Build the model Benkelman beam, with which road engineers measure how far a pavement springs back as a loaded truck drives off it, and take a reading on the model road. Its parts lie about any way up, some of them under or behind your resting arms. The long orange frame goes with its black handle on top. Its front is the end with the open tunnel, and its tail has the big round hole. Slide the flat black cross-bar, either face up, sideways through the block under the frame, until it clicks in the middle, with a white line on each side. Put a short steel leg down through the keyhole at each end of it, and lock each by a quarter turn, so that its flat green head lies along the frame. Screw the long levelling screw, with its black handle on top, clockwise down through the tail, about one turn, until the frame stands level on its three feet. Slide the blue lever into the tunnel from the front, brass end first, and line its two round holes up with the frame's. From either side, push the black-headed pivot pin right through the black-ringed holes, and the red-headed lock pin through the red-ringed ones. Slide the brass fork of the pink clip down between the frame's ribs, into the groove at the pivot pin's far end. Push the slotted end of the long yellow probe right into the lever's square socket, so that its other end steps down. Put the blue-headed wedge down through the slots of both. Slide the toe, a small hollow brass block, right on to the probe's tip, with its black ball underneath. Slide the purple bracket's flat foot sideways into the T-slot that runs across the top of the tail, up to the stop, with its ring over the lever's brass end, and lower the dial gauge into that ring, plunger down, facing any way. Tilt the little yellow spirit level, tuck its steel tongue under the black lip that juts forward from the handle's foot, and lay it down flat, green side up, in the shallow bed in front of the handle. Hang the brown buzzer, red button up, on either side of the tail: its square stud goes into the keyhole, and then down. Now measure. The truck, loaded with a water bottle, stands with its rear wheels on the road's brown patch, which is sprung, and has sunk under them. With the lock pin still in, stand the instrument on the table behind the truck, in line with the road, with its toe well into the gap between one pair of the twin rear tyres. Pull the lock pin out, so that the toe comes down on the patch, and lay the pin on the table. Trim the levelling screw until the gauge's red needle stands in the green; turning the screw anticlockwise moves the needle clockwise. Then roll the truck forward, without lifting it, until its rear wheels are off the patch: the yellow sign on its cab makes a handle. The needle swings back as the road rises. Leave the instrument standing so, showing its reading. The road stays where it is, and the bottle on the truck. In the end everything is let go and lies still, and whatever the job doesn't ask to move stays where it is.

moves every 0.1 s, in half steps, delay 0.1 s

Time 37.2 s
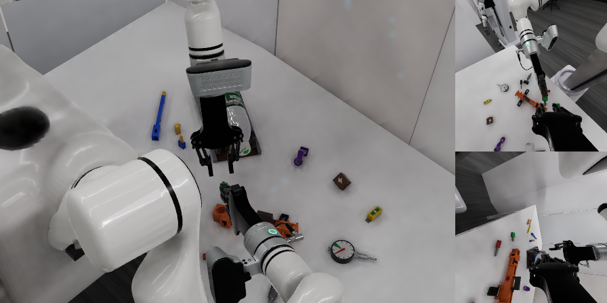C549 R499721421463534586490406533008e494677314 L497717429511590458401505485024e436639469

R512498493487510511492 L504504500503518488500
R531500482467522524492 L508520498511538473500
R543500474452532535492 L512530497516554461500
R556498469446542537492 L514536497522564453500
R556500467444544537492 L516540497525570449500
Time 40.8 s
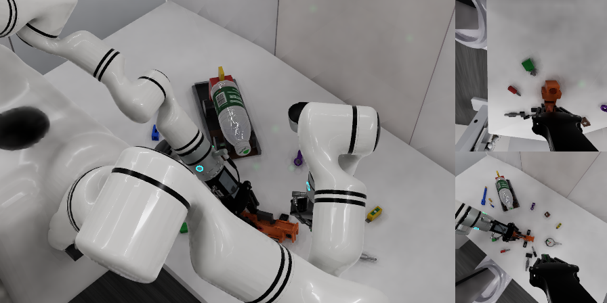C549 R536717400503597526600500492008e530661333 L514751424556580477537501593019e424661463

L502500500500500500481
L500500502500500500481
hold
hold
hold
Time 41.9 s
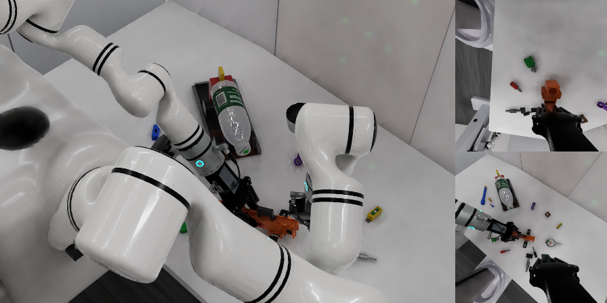C549 R536718401503597525600499491008e529662333 L514746424555580478536501593019e425660464

R489512515 L533446472505474510490
R492522508 L541446450505474510490
R494530504 L543452446505472512490
R496528500 L532466458503480510490
R496522500 L520478467502490506490
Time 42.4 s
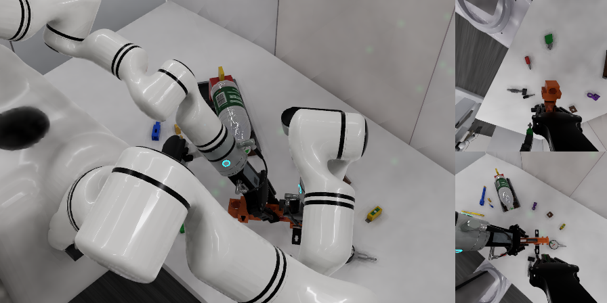C549 R534723404503596526600500491008e527664334 L523733417551586493512501599019e437658456

R498512500 L507492488502494504490e527476489
R498504500 L504496492e514482499
hold
hold
hold
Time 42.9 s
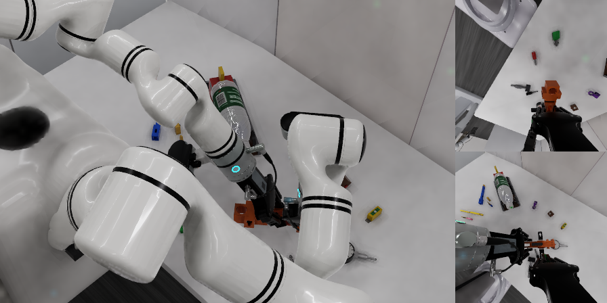C549 R534725404502596526600500490008e526665333 L524732414549587496509500600019e443655452

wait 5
R500502500
R500504500
R500504500
R500508500
R500510502
R500512500
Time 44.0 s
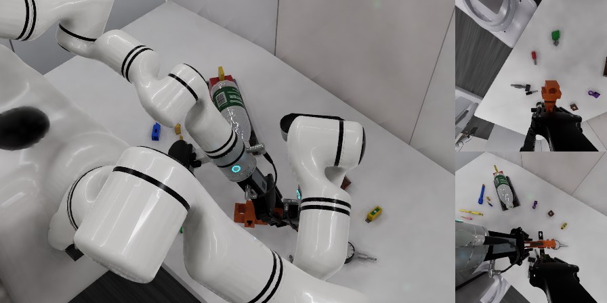C549 R534726404502596526600500491008e525666333 L524731415550587496509500600019e443655452

R500512502
R500512500
R498512502
R498512500
R498514500
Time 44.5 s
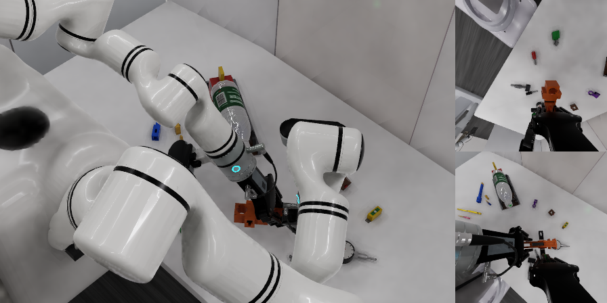C549 R534728404502596526600500491008e524667333 L524731415550587496509500600019e443655452

R500514500
R500514500
R498508500500466498492
R498502500500434498492
R500498498498426500492 L502498498
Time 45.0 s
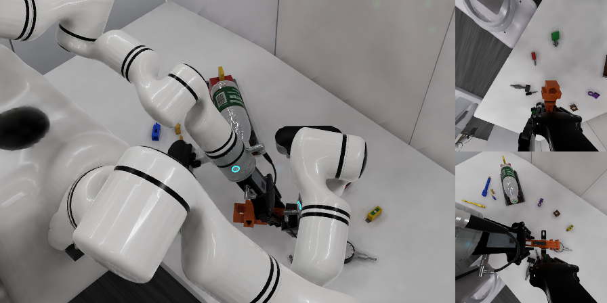C549 R534731404499596527600499509008e525666332 L524732415549587496509499600019e443655452

R502498498498426500492 L502498498
R502498498498426500492
R502498498498426500492
R502498498498424500492
R500498498498424500492
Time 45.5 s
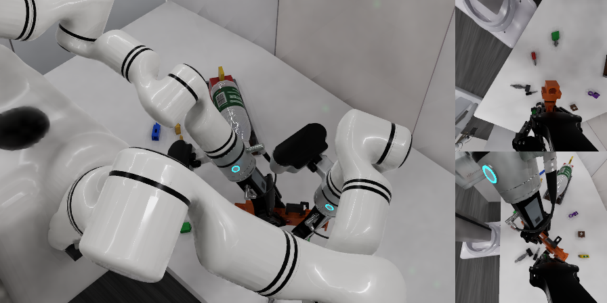C549 R533731404482596519569498572008e533657338 L524732415549587496509499600019e443655452

R500498500498426500492
R500498500498426500492
R500498500498442500492
R500500500498460500492
R500500500498480500492
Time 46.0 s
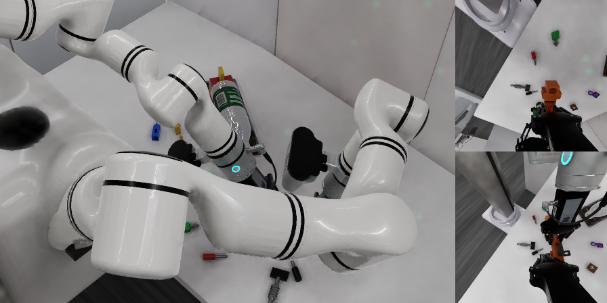C549 R534731404474597505514499599008e537650351 L524731415550587496509499600019e443655452

hold
Re496508500
Re496510500
hold
hold
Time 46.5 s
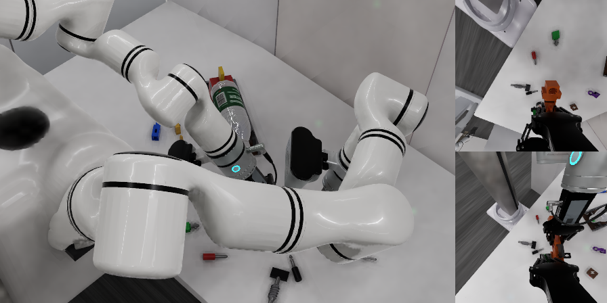C549 R534731404474597502509500600008e536650353 L524731415550587496509500600019e443655452

hold
hold
R500500500502500500514
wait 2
R502496502500500500495 Le508480508
R502490502500500500493 Le511476509
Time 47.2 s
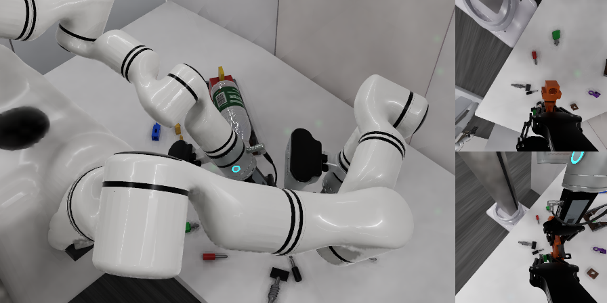C549 R533731403474597503509499600020e536650353 L525731414550587496509500600019e443654452

R502484500500500500495 L500500506
R508470498 L500500504
R514458497
R512462499
R510472499 Le510476507
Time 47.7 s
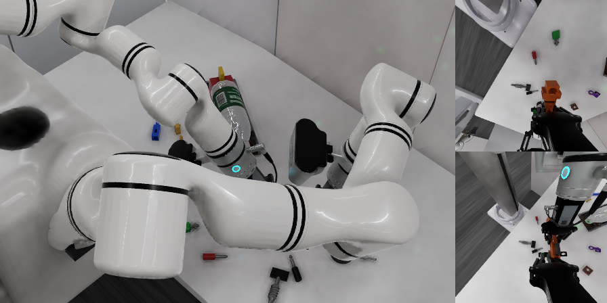C549 R535726403474596503509499600014e537648353 L525731414550587496509500600019e444652453

R506486498 L502506506498498498490e505480510
R504494498 L507510512498498496490
R500496498 L507528522494492492490
R500496498 L509538528489486491490
L508552534487484489490
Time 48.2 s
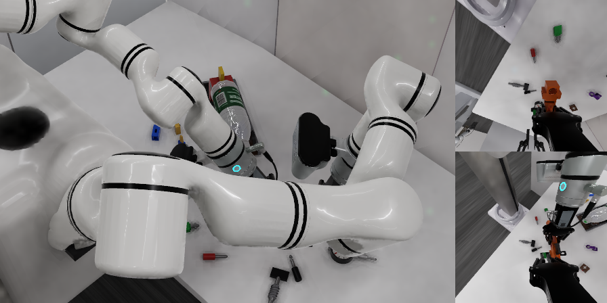C549 R535723403474597503509499600014e538647353 L526735418554584495505503600019e442652455

L510556530485486487490
L503556520490490493490e478526499
L500548508492494496490e494514492
L502530494
L500520496
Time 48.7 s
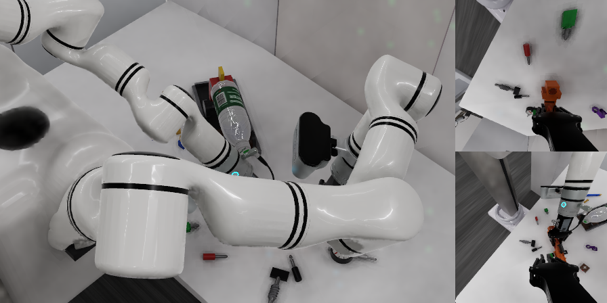C549 R536723403474597503509499600014e538646353 L528747424560580494496510599019e436660454

L500514492
L498514494
L498510494
L498508496e510490501
L498504496e510488503
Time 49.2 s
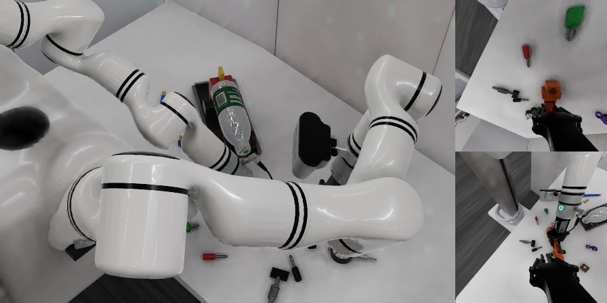C549 R536723403474597503509499600014e538646353 L528750423560580494496511599019e436661453

hold
hold
hold
hold
hold
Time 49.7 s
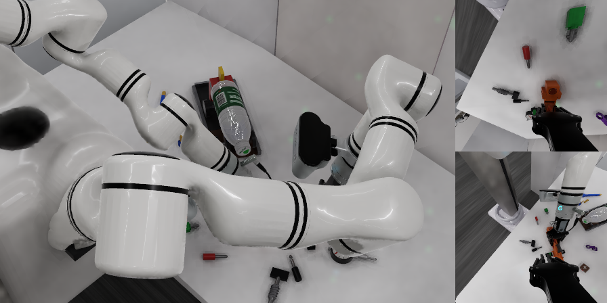C549 R536723403474597503509499600014e538646353 L528750423560580493496511599019e437660453

hold
hold
L500500498500500500514
hold
hold
L498500500500500500495
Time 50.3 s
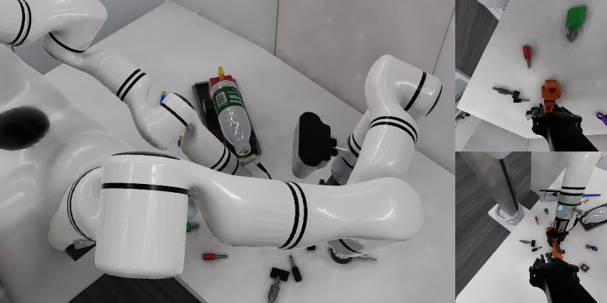C549 R536723403474597503509499600014e538646353 L528750423560579493496511599030e437660453

L494494500500500500493
L490490503500500500495
L482480509
L476470509
L479472511e489484527
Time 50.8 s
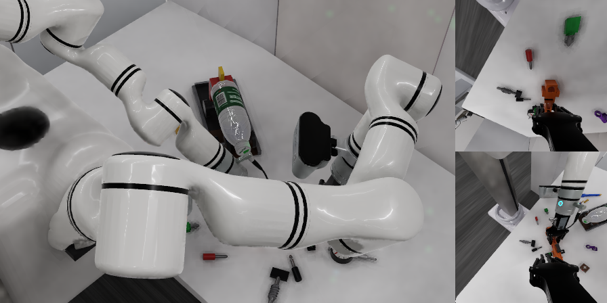C549 R536723403474597503509499600014e538646353 L525747422560579492497512599025e435659456

L485480511e493486520
L489484519
L491484524
L487474551
L481460567
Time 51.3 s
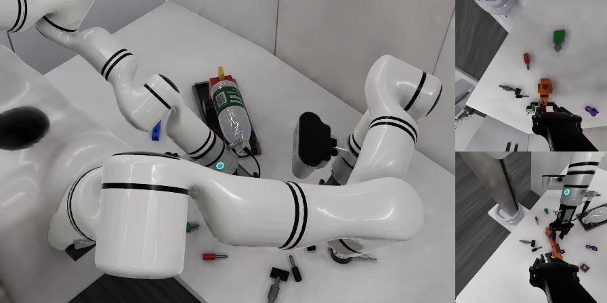C549 R536723403474597503509499600014e538646353 L522741426560579492497512599025e432654463

L478450587
L477444591
L475446595
L471450590
L466454586
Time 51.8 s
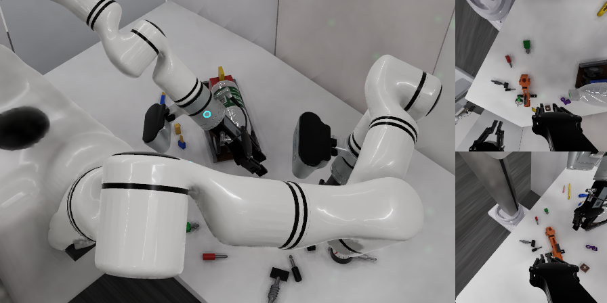C549 R536723403474597503509499600014e538646353 L516729445560579492497512599025e424641475

L466456584e450448531
L462460586e445452527
L458464582
L452468583
L450468585
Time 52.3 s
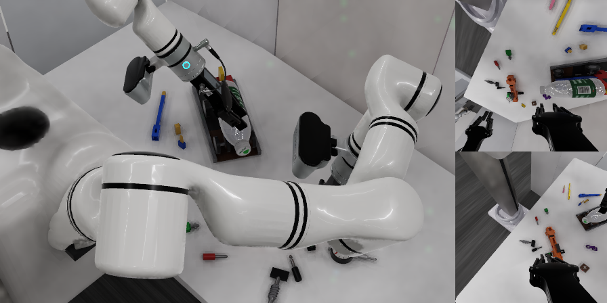C549 R536723403474597503509499600014e538646353 L506719464560579492498511599025e411627483

L446476581e430488508
L440490575498492500500e422512504
L433510554498494502500
L434520541
R488500505 L451518525
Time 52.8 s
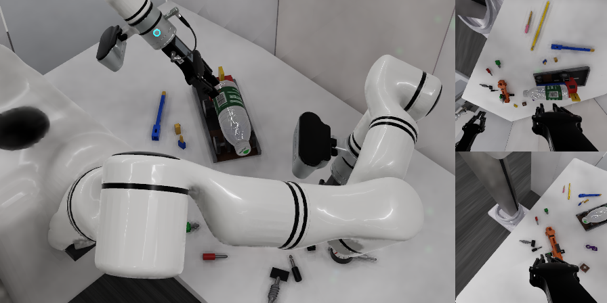C549 R536723403474597503509499600014e538646353 L492716481561579493498510599025e396624484

R476498509500498500500 L467514514
R445500519500492500504 L486506507
R421502528498488500500 L494504504
R406512537500486500507
R402520539500486500505
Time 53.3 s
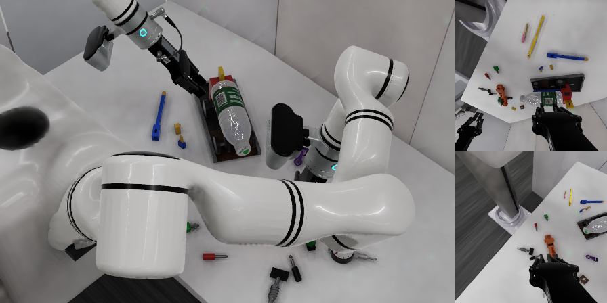C549 R526722407474597502506500600017e537648356 L487718483561579493497511599025e391625484

R398532541500486502507
R398540543500486502505
R398550541500486500507
R400556541500486500500
R406562537500488502506
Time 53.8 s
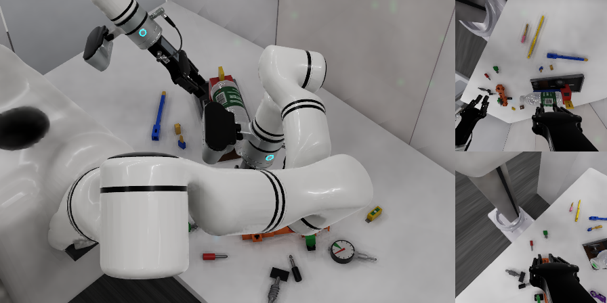C549 R500732418475597498494501600028e526656368 L487718483561579493496511599025e390626484

R412566535502490502500e438528541
R435550523502492502500
R455532514500494502500
R482516509
R490506505
